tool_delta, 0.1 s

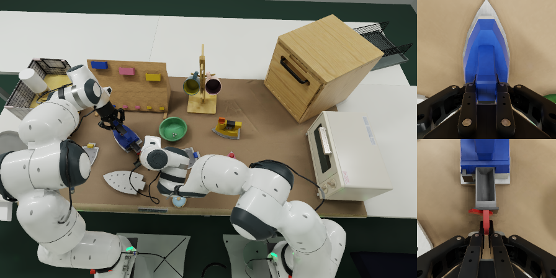R -301 1011 455, -39 83 41, 72 0 69, 8. L -433 977 587, 24 94 -23, 71 0 71, 25. Camera 1046, 1 88 48, 100 -1 0

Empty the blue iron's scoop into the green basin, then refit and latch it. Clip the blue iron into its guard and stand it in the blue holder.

R502500502500500500492 L498497508501499500475
